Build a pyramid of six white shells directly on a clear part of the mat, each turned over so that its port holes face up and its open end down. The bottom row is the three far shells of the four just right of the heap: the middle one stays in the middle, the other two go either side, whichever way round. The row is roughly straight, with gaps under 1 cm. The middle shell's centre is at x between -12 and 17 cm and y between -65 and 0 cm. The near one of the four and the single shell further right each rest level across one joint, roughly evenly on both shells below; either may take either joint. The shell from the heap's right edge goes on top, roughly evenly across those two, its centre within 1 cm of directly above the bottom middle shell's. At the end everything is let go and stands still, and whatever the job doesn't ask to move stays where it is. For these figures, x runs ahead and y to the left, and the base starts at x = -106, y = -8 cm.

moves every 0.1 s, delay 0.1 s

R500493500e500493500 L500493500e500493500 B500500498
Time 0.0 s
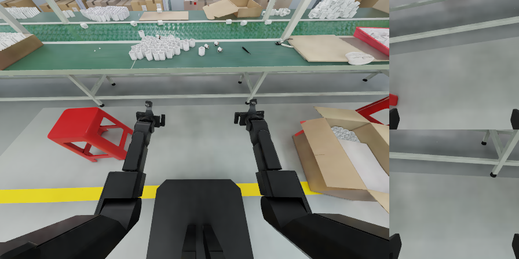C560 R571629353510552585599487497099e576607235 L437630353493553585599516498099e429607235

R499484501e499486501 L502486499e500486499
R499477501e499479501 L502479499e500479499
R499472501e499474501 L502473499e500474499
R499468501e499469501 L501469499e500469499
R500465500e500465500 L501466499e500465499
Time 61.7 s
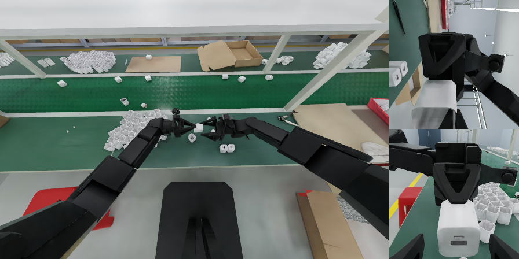C560 R508617316400502499499497600056e608582274 L503612315600501502501400499003e417602246

R496496497501499501490
R496496497500499501490
R496497498500499501490
R497498498500500501490
R499499499500500500490
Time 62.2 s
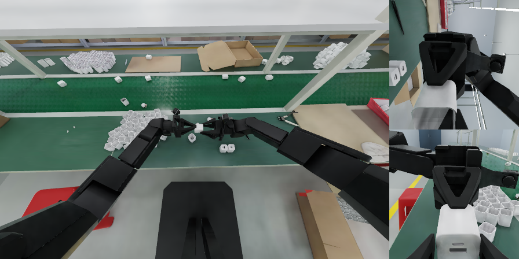C560 R507616315400501499499497600034e608582274 L503612315600500502500400499003e417602246

R500499499500499500490
R500498500500500500490
R500499500500500500495
R500499499500500500495
R500499499500500500495 L500498500500500500517
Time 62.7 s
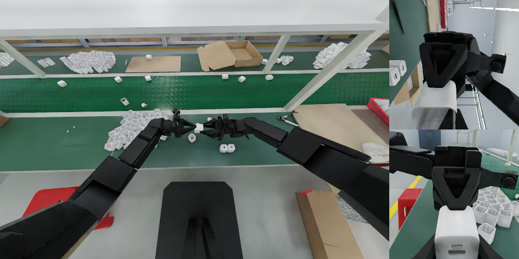C560 R507616315400501499499497600032e608582274 L503612315600500502500400499003e417602246

R500499499500500500505 L500498500500500500517
L500499500500500500511
hold
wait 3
R508499501 L492499501
R515498501501500499500 L485499501500500501500
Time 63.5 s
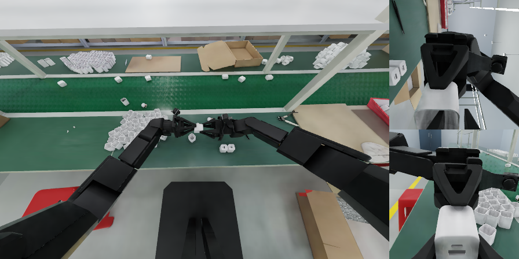C560 R507616315400500499499496600032e609581274 L503612315600500502500400500017e417602246

R527494499502500494500 L478498503503501506500
R539491497502500490500 L473497503505504509500e481487504
R547485494503500481500 L476495509509508516500e478480518
R548483492504500472500 L484492517513510522500
R550483486503499466500 L484495520516514530540
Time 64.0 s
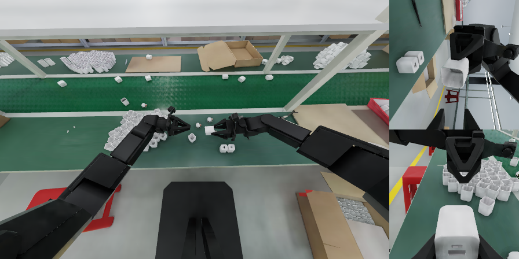C560 R525615312405530499498496600032e622570269 L495613317598521493520403490017e411596252

R550490483502499461500 L481504519517516535540
R548504479500498460500e523464490 L476512521516516535527
R545514478498499461500e514475494 L473517523515516536508e488453548
R540528482498500461500 L472523523514515536500e492453546
R538537483498499460500 L466527523515516538500
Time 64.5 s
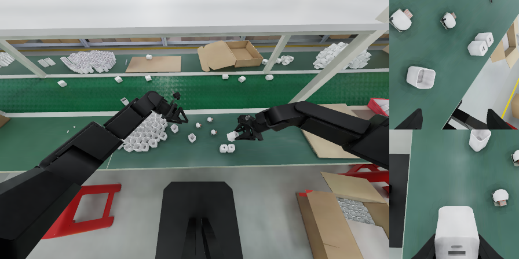C560 R552622305453589499497499600032e632556267 L486620327560578483565440453057e407580273

R527536489498499466500 L468526521513515536500
R515534493499499472500 L472524520513514534500
R507522501501500481500 L479517518512512527500e511470529
R506511504501501489500 L486512514509510521500e510471526
R508505506501502493500 L484505512507506515500
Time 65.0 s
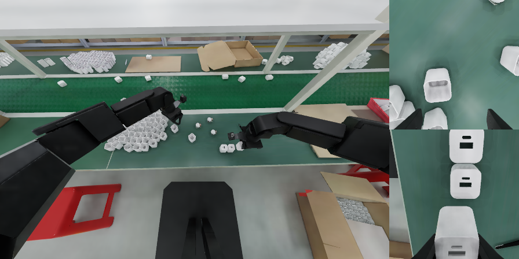C560 R561635302496600499497501600032e628558272 L473632335511599495570489430057e409567287

R504503505 L490502509504501507500
R501501504 L495500506502500504500
R502501503 L497498505e501490506
R502501503 L498497505e501490506
R502501503 L496496504
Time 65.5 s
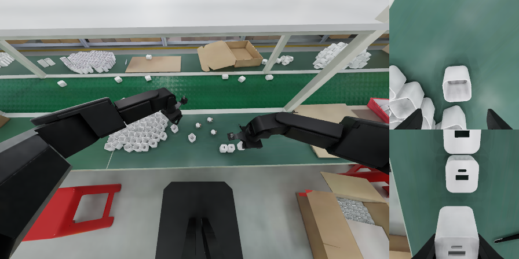C560 R563636303499600499498501600032e628558272 L471633338500600500568500427057e411563291

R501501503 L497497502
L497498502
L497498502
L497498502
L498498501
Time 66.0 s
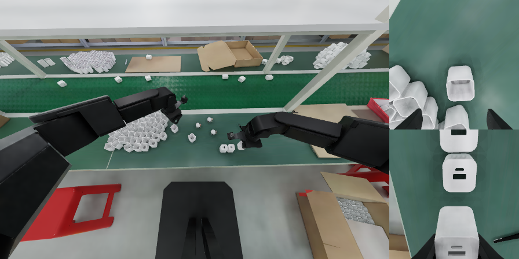C560 R563636303500600499499501600032e627558273 L470633338500600500568500427057e411562291

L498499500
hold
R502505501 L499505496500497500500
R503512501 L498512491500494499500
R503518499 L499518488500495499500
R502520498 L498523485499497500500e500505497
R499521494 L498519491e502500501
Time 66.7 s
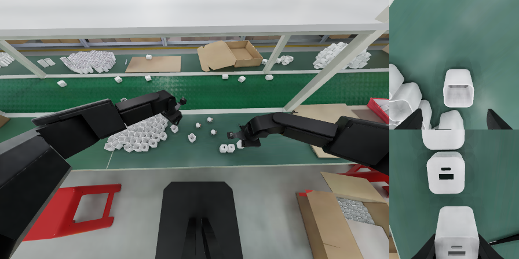C560 R563641306500600502499498600032e626560273 L471639337501600501574500433057e411564290

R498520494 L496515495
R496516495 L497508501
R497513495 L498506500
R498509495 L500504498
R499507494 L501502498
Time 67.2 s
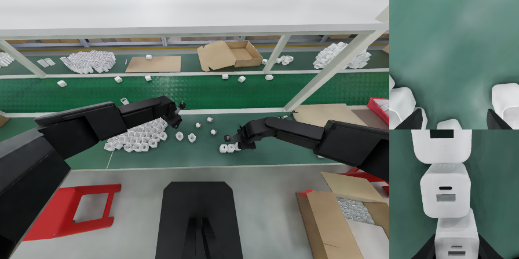C560 R562647306500600501499499600032e623563274 L469643336500600501575501433057e412564290

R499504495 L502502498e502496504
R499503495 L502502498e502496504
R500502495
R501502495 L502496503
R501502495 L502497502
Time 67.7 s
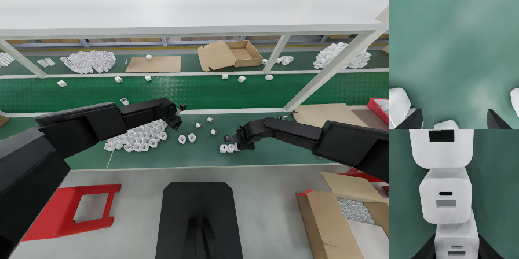C560 R562648305500600501499499600032e623564274 L469644335500600500574500433057e412564291

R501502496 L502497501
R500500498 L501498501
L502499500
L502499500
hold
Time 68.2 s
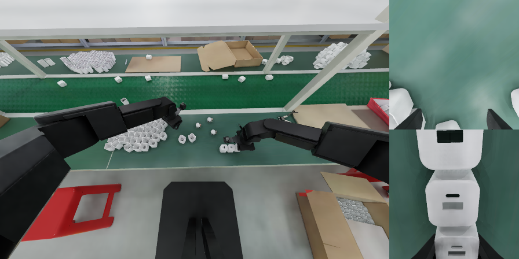C560 R562649305500600500499500600032e623564274 L470643335500600501574500433057e412564291

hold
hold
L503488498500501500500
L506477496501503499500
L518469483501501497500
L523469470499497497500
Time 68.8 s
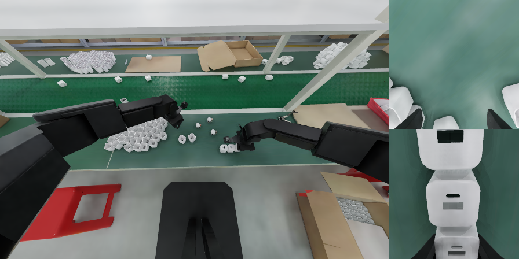C560 R562649305500600500499500600032e623564274 L473637334500600501574501433057e413563292

L528481458498491497500
L531493452498484498500e510511500
L521503462498484500500e512508502
L513501478498488501500
L503499493499493500500
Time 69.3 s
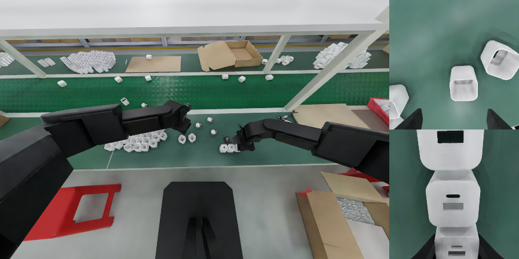C560 R562649304500600500499500600032e623564274 L482633320499600500589501455057e415565292

L501501495
L500501495
L500501496
L500501496
L500501496
L500500497
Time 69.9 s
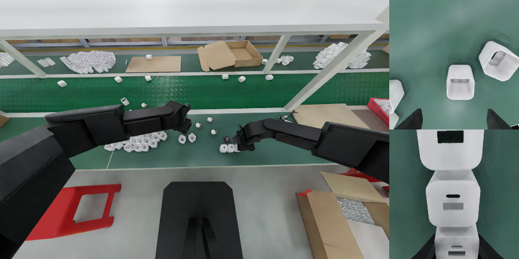C560 R562649304500600500499500600032e623564274 L482633319499600500591501458057e416566292

hold
hold
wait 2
L500505497
L500511495
L499517493500500501500
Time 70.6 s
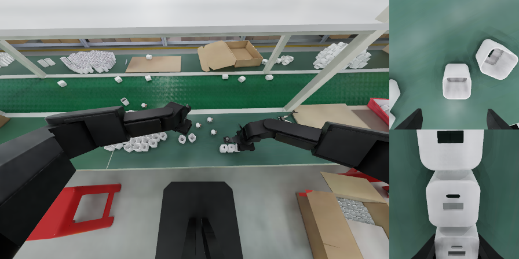C560 R562649304500600500499500600032e623564274 L483635318500600499591499458057e416567291

L498520495e504500502
L497519499e505498504
L497516500
L500508506
L501506503
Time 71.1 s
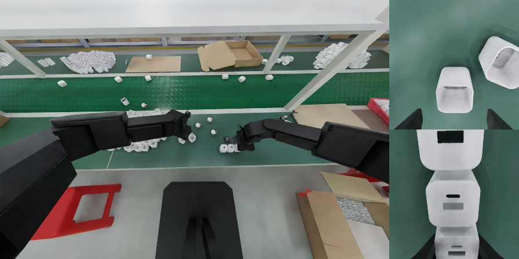C560 R562649304500600500499500600032e623564274 L482642316500600500591500458057e416569291

L501503502
L501502500
L501502500
L501502500
L501502500
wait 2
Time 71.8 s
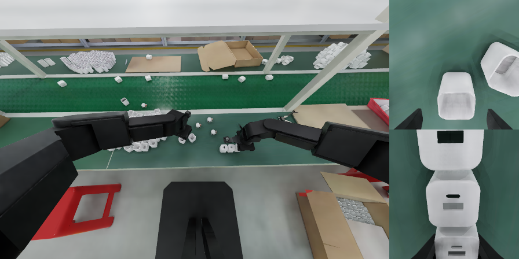C560 R562649304500600500499500600032e623564274 L482643317499600501591501458057e417569291

hold
hold
hold
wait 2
R500499500500500500528 L500503499
R500499500500500500528 L501506499
